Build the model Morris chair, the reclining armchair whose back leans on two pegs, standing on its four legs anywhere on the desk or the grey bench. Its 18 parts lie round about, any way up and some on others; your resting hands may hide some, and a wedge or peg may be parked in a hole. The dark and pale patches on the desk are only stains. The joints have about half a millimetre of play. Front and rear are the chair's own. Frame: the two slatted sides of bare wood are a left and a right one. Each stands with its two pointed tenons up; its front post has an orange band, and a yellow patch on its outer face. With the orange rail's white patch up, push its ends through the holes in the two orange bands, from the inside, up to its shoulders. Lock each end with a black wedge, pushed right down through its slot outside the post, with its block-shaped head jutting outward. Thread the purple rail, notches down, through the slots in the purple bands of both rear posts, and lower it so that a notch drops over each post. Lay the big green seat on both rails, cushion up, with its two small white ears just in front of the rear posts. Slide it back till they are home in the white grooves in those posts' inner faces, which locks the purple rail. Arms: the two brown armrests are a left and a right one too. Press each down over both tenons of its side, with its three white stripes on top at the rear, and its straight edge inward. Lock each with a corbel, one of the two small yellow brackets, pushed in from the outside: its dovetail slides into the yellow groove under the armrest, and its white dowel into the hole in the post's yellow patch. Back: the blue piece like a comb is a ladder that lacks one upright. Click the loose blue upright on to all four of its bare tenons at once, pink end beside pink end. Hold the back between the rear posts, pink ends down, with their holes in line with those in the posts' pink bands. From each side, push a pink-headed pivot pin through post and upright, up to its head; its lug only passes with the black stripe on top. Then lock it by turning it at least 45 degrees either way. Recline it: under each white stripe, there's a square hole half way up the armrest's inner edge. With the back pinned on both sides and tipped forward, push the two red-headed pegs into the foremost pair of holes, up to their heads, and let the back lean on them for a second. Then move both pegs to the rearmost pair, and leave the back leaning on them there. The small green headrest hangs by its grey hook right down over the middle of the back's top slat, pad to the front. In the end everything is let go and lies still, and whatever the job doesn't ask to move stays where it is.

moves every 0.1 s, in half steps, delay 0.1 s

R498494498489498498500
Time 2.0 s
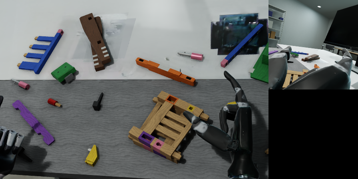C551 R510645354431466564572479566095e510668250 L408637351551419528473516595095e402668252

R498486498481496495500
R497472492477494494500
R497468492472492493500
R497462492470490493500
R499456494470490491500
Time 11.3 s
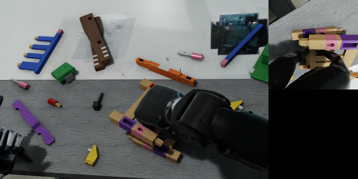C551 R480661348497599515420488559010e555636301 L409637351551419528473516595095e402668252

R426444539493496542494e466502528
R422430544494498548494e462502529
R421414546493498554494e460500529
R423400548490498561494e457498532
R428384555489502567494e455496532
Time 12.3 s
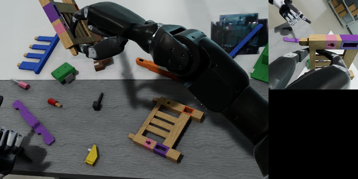C551 R451609373409542501470433568010e535635314 L409637351551419528473516595095e402668252

R536354593479516589494e440488529
R558370602474518588494e440486527
R577394607468520589494e437484525
R590422608465522589494e437484523
R595458607462522588494e438484519
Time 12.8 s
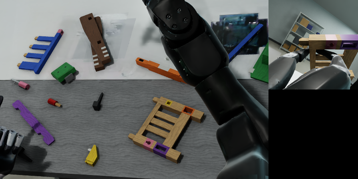C551 R468577398408464517533454583010e522632320 L409637351551419528473516595095e402668252

R595496605458522584494e438482517
R591532602453520581494e440482514
R577564592448518578494e441482512
R560594579446518574494e443482510
R537616563445516568494e446482507
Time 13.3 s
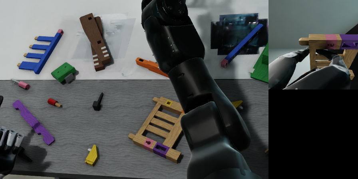C551 R494585424460428557559528576010e508628324 L409637351551419528473516595095e402668252

R514630548446512562494e448482505
R495636531445510558494e450482504
R476640516446508554494e454482502
R460634501450504549494e458484501
R450624490451502543494e461486499
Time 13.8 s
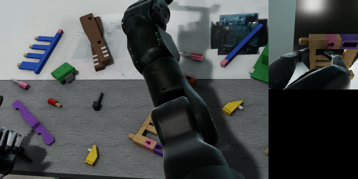C551 R497621432503456590533585541010e497624325 L409637351551419528473516595095e402668252

R446610481456500538494e465486500
R445594475461500531494e469488499
R449578474468500526494e475490498
R456560477473498521494e480490499
R466540481480498514494e486494498
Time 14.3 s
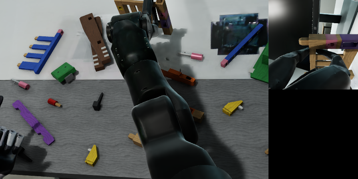C551 R485647426513493599505600506011e490622325 L409637351551419528473516595095e402668252

R478522490489500508494e492496499
R489506496e496498501
hold
hold
hold
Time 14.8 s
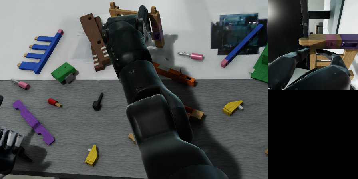C551 R481651424513501599498600499011e488621325 L409637351551419528473516595095e402668252

hold
R500506500
R500512500
R498516500500498500494
R498518498
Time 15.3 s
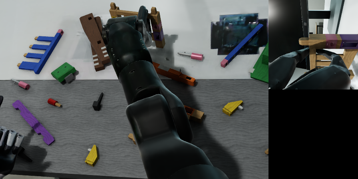C551 R481652424513501599499600499011e488621325 L409637351551419528473516595095e402668252

R498518498
R498516498
R498510498
R496506499
R498504498
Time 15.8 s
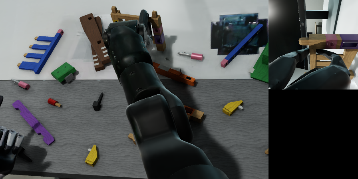C551 R481654424513501599500600499011e488621325 L409637351551419528473516595095e402668252

R498504498
R498504498
R498506498
R498504498
hold
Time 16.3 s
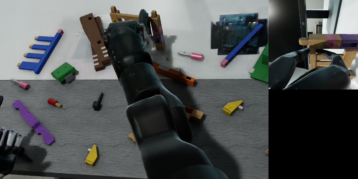C551 R481654424513501599499600499011e488621325 L409637351551419528473516595095e402668252

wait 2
R500502502
R500504502502500500493
R502506500
R502508500
R500504500502500500522
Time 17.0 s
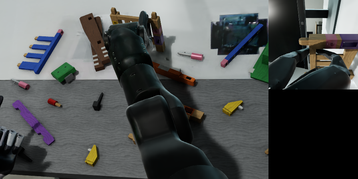C551 R481655424512500599499600500011e488621324 L409637351551419528473516595095e402668252

R500504500500500500522
R500502500500500500513
R500500500500500500505
hold
hold
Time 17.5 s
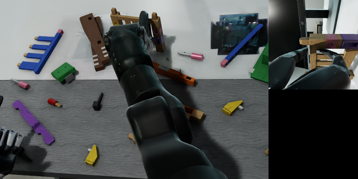C551 R481655424512500599499600500022e488623324 L409637351551419528473516595095e402668252

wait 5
R499502482
R498502466
R501506457505500495500
R505508457509500492500
R513500471514502489500 L512502500504504510500
R518496485516502487500 L524504498507506517500e476500504
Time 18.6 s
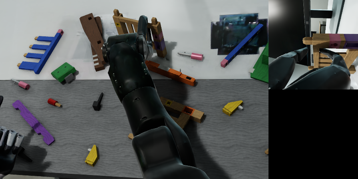C551 R481653418512494599502600506023e488633317 L409637351552419528473515595095e402668252

R517492491516502485500 L536508498508508525500e471500507
R517488493516502485500e494522479 L544508497509512531500
R515488493516502485500e493520481 L546508496512512533460
R507492491512500488500 L546506498514512534460
R503492491512498488500 L548508498514512534469
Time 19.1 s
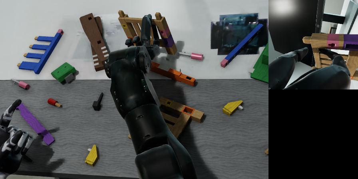C551 R485650416511479597515597519023e488639312 L419640350572432517478502598062e396668254

R505488493514498485500 L548506496514512534486
R509486494513500484500 L548506496514514532500
R509486492515500481500 L548506496514514532500
R513482494517500479509 L548506496514512534500
R517484493516500477509 L548506496514512534500
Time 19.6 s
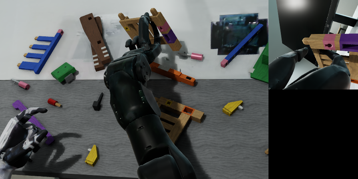C551 R484646415505466594527591531024e489642309 L431644349590456504490488599039e391668259

R521484492518500473506 L548508496514514532500
R521484490517500471500e514518485 L548510496514514532500
R523488490517498469500e516518485 L548512496514512534500
R519494493515496469500 L548510496514512534500
R523498492512498465500 L548512498512514533500
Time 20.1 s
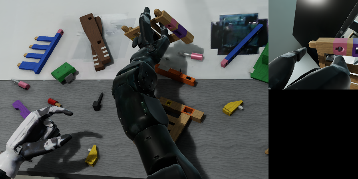C551 R487640414492451587546576546029e492646307 L442648347599485491505476597039e388668264

R523494492514496463500 L550514496512514533500
R521494492514496465500 L550514496514512534500
R525496494514496463500 L550514496514514532500
R523496494514496463500 L550514496514514532500
R525496494512496463500e531510493 L550516497514514532500
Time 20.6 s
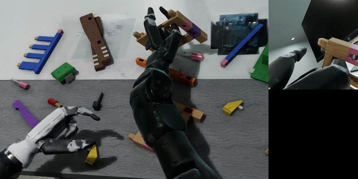C551 R490638412472447580563553557029e500649305 L454654346597516481523471593039e386668272

R523496492512494463500e531510491 L550516496514514532500
R521498492510494466500 L550518497514512532500
R523498494510494464500 L552518495514512532500
R521496494512494461500 L554518495513514530500
R521494494512494461500 L554518495513514530500e545502539
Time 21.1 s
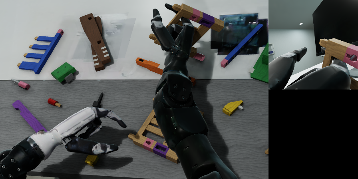C551 R493636411451451572571526566029e509650304 L465662346585547476540472587039e388667282

R522490496512492463500 L554522497512514533500e557504535
R522490496512492461500e536498498 L558520496511514531500
R522490496512492461500e532498499 L558520496511514531500
R522492496509494468500 L554520497511512529500e563498526
R521492494507494468500 L548516496511512527500e567500515
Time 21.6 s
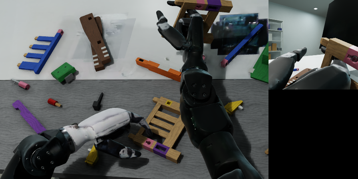C551 R495634409431463563569497573029e518650304 L476670345564573474557479580039e398667291

R518494497506496477500 L540506495507508515500
R513490496508496476500 L532504497506506511500
R510490496508494474500 L526510498506506513500
R510486496508494476500 L522510498504506513500e539498501
R510486498507498485500e508496501 L516502499503504508500e535500494
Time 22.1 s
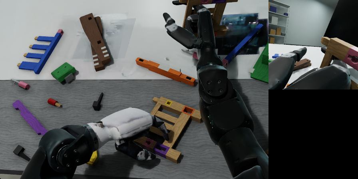C551 R498634409423476559563481575029e525649304 L483674344550583475564484575039e408667294

R508486499507496485500e506498501 L516500499503502504500
R510488498505496483500 L512506500503502508500
R508490497506494477500 L512508498504504510500
R510488498507496483500 L512502498503504506500
R514488498506496477500 L508500501
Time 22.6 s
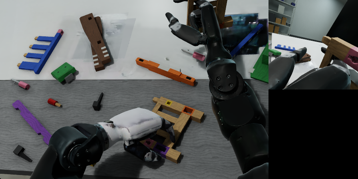C551 R499633408417486554556469577029e529647305 L486676344544586476567486573039e413667294

R509488494508492466500
R512486498508494476500
R513488502505500491500
R504492501
R500496500
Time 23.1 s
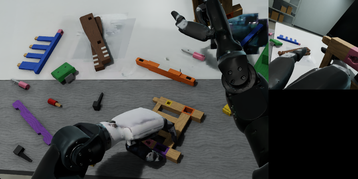C551 R501631408414497551548458577029e535644306 L487676344544587476567487573039e413667294

R498496498
R498496498
R498496500
hold
hold
R504496497504496485500
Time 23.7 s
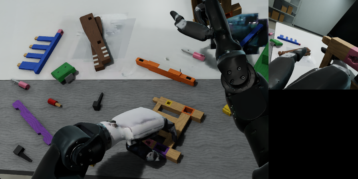C551 R501631407414497551547458577029e535644306 L487676344543587476567486573039e414667294

R509494494505492471500
R519488495508492464500
R522484496508492462500
R522484496508492464500
R520484497508492464500
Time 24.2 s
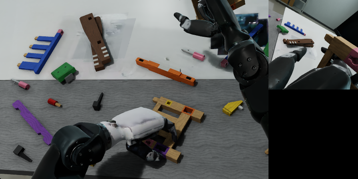C551 R502631406413518545529445578029e542639307 L487676344543587476567486573039e414667294

R518484497508492462500
R517482495508494462500
R517482495508494464500
R520484497508494464500 Le509502492
R520486497506494462500 Le509502492
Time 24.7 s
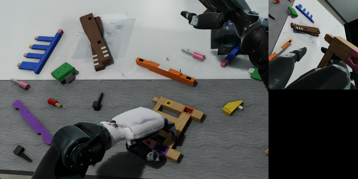C551 R504629405420543541504435576029e551631308 L487676344543587476568486572039e414667294

R518482497506494462500
R518480497508494464500
R520482497508494464500
R517484495508494462500
R517482495508496462500e531446505
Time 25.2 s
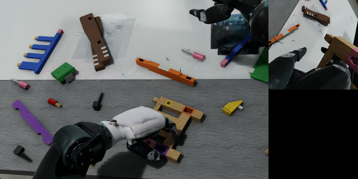C551 R507627403435565539478435572029e557622310 L487675344543587476568486572039e415667294

R515480495508496464500e531444505
R520480497508496462500
R520480497508498462500
R518478497508498464500
R516480497508496464500
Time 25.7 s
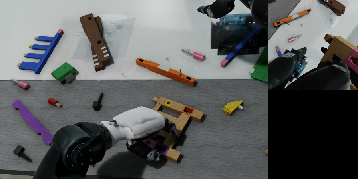C551 R509625401458581540454442568029e563611311 L487675344543587476568486572039e415667293

R516482497508498464500
R513482496510498464500e516446501
R513482496510498464500e514444502
R517482495510498462500
R516480497510500464500
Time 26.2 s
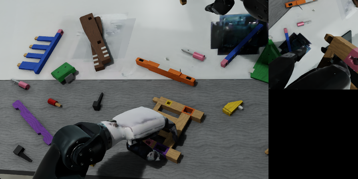C551 R512625400485588544435457563029e566601312 L487675344543587476568486572039e415667293

R513484496510500464500
R513488494508500464500
R513492494508500464500
R513492496510502466500
R509498494508502466500
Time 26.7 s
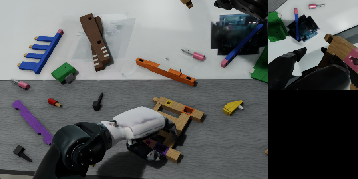C551 R515624398514585551424476560029e567594313 L487675344543587476568486572039e415667293

R507502493508502466500e495474507
R507504493508502466500e493476507
R509502492508502464500
R511504492509504468500
R505506493508504474500
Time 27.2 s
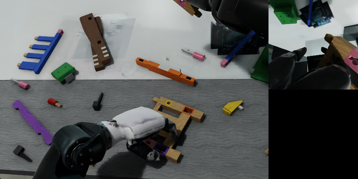C551 R519626396541572556421497562029e566590314 L487675344543587476568486572039e415667293

R501506494505502481500
R499508496503502483500
R504508497505504481500
R500504498504502489500
R497506496503500491500
